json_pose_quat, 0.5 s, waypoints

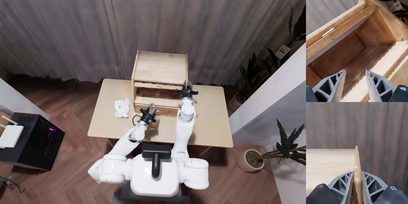R 591 -205 386, 100 -5 -7, -5 -100 1, 13. L 469 20 235, 90 -44 -2, -36 -71 -60, 30. Camera -98 14 1286, 50 1 -87, 4 -100 1
{"right": {"position": [0.591, -0.205, 0.386], "rotation": [0.021, 0.730, -0.018, 0.683], "gripper": 0.013}, "left": {"position": [0.469, 0.020, 0.235], "rotation": [0.068, -0.610, 0.374, -0.695], "gripper": 0.030}}

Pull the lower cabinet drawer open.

{"right": {"rotation": [0.021, 0.731, -0.018, 0.682], "gripper": 0.000}, "left": {"position": [0.476, 0.022, 0.105], "rotation": [0.190, -0.414, 0.581, -0.675]}}
